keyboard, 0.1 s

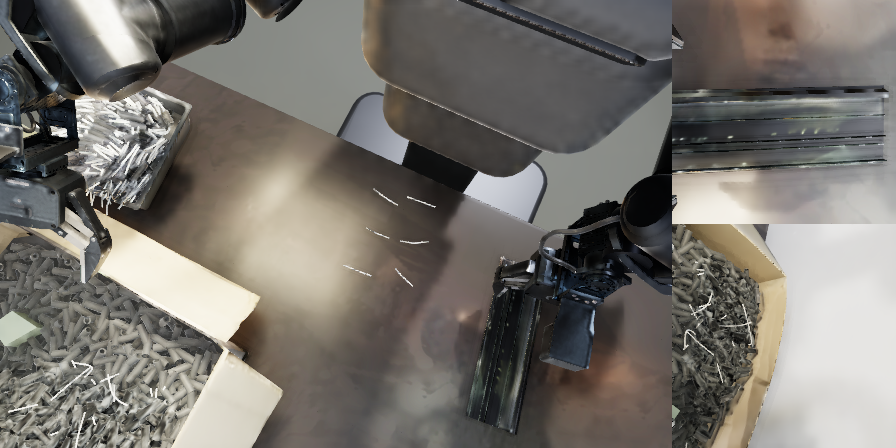R -321 589 99, -16 59 -79, -98 -1 18, 107. L 288 808 102, -7 98 -17, -94 -1 33, 98. Camera 849, 0 96 26, 100 0 0

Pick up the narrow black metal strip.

L> f2 w6 i1 x1
